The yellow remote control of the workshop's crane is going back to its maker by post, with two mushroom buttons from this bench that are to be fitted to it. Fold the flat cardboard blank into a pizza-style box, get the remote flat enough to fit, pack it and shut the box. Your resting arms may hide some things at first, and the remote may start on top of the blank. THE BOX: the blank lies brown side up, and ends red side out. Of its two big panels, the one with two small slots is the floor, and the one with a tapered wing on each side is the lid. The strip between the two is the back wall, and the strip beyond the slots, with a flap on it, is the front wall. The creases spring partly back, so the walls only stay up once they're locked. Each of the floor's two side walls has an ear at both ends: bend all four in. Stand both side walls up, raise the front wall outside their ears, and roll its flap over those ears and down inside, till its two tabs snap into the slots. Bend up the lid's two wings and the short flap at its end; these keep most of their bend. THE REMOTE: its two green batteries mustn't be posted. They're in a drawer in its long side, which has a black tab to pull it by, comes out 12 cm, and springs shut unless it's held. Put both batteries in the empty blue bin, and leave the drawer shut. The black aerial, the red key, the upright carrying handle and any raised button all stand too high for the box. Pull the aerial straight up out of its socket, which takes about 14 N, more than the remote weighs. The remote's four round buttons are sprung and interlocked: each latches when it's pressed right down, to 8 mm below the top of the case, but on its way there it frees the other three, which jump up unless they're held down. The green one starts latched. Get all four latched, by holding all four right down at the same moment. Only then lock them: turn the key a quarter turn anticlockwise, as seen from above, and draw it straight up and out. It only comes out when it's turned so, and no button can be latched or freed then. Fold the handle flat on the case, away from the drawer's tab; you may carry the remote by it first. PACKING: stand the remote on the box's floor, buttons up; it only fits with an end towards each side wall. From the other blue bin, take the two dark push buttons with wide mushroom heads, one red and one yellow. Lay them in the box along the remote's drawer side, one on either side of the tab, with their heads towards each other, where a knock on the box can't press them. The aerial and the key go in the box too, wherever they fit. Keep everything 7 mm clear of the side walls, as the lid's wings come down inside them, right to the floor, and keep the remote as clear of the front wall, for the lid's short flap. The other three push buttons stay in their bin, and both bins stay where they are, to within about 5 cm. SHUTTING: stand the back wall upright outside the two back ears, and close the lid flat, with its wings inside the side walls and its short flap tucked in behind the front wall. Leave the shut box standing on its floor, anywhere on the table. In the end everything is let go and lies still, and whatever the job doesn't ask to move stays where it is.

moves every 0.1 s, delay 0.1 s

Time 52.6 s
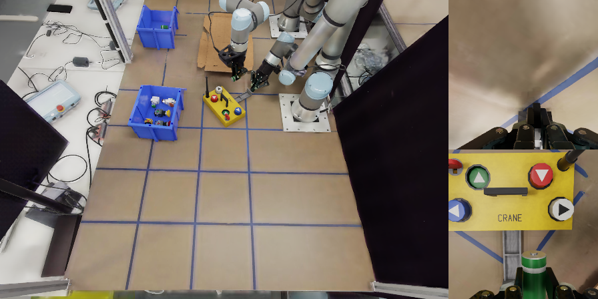C562 R518718470500600500441500581025 L543750477455582465560500420009

R489500503500502500490
R461499515500505500490
R418497535500510500490
R370496564500516499490
R385497559500514499490
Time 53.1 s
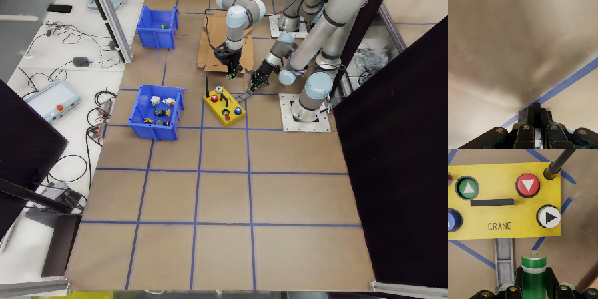C562 R506717474500600500446500584025 L543750477455582465560500420009

R355495588500519499490
R391497571500515499490
R362496606500519500490
R395498585500515500490
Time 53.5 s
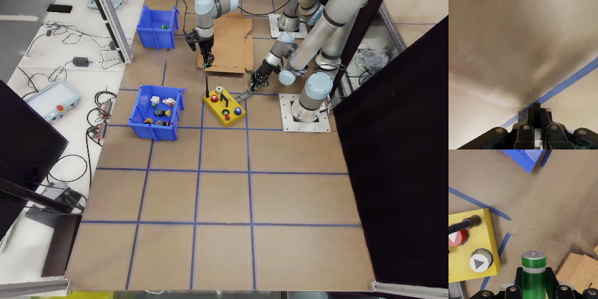C562 R474715492500600500458500591025 L543750477455582465560500420009

R423500566500511500490
R400499601500515500490
R423500581500512499490
R393498630500518499490
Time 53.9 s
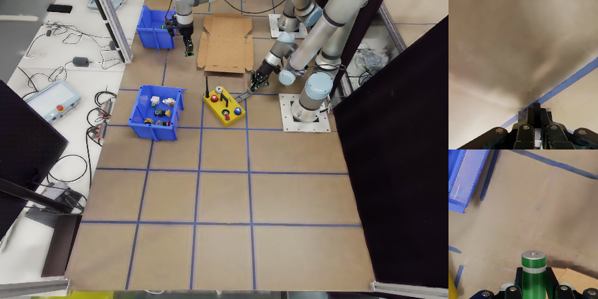C562 R454714510500600500468500595025 L543750477455582465560500420009

R417499606500514499490
R438500582500511499490
R427500615500514500490
R445501590500511500490
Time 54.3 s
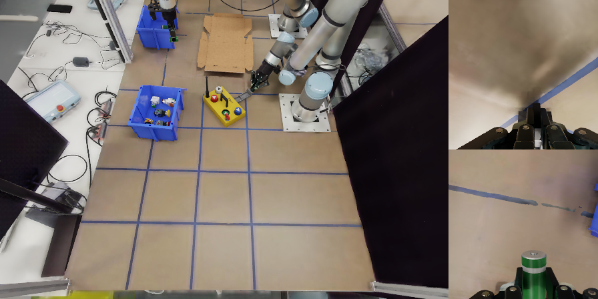C562 R433713535500600500480500598025 L543750477455582465560500420009

R430500632500516500490
R447501605500512500490
R444500627500515499490
R461501596500511499490
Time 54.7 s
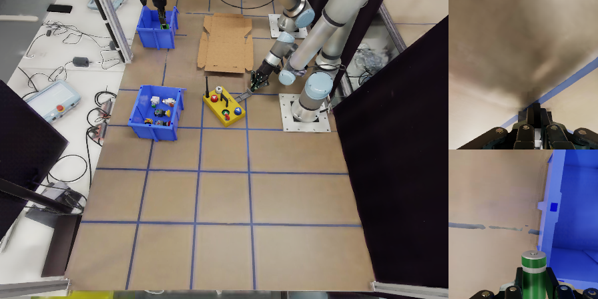C562 R417712562499600500491500600025 L543750477455582465560500420009

R463501602500511499490
R472502586500509499490
R481503563500507500490
R488503541500504500490
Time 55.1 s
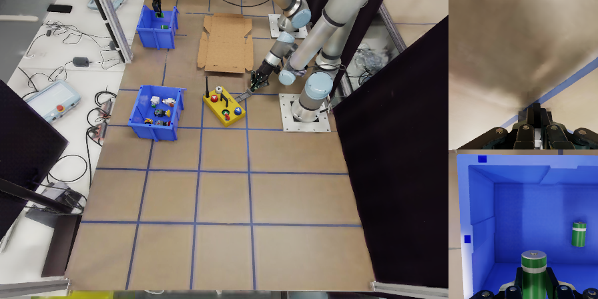C562 R407711588500600500501500600025 L543750477455582465560500420009

R494504522
R497504510
R498504505
R499504502
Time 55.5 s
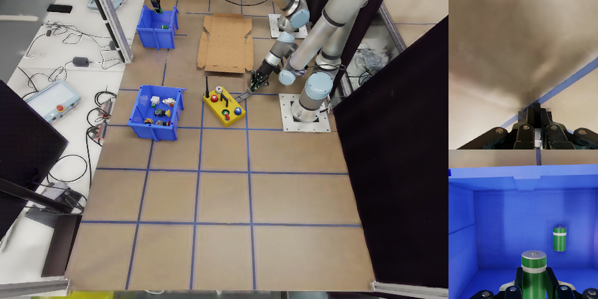C562 R406711593500600500503500600025 L543750477455582465560500420009

R499503501
R500502500
hold
hold
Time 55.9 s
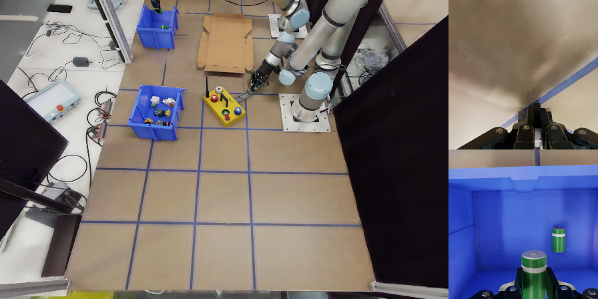C562 R405712593500600500503500600025 L543750477455582465560500420009

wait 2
R500506499 L497500498
R500512499 L495500497
R500518499 L492500495
R501521499 L491500494
R501523499 L490500493
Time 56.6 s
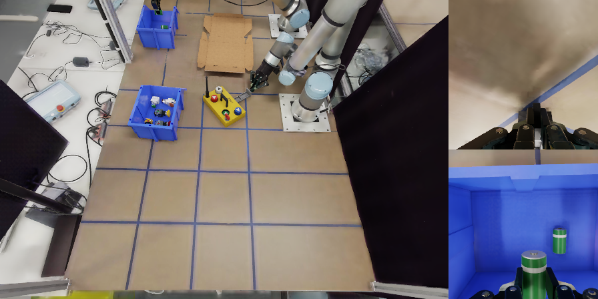C562 R405715593500600500503500600025 L542750476455582465560500420009

R501524499 L489500492
R500523499 L489500492
R500518499 L491500494
R500519499 L491500494
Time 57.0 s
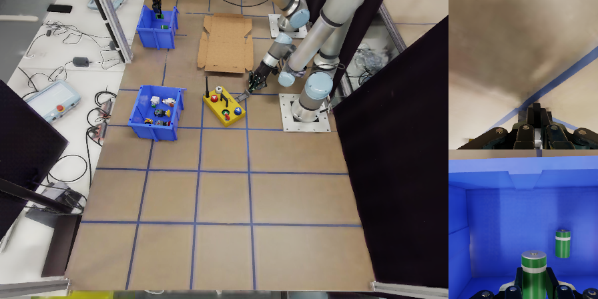C562 R405721593500600500503500600025 L539750474455582465560500420009

R500520499 L491500494
R501522499 L490500493
R501524499 L489500493
R501525499 L489500492
